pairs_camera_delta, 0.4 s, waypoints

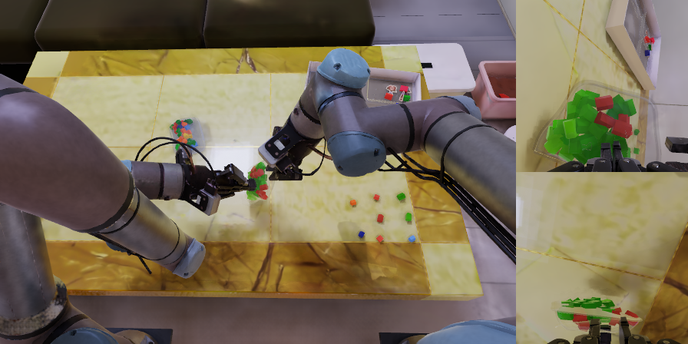R 34 0 801, -34 52 78, 22 85 -48, 20. L -18 30 845, 86 6 50, 45 -52 -72, 4. Camera 857, -4 -49 -87

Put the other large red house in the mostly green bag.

R: position x=+55 y=-12 z=-34 rotation rx=-0.1 ry=+0.8 rz=+0.4 grip=+6 | L: position x=+0 y=+0 z=+0 grip=-4
